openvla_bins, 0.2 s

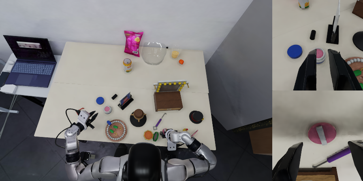R 197 273 937, -5 15 99, -100 7 -6, 64. L -237 132 842, 52 -50 69, 81 53 -23, 16. Camera 1001, 1 -40 -92

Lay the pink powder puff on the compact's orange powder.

128 129 137 128 128 128 202 128 128 128 128 128 128 54
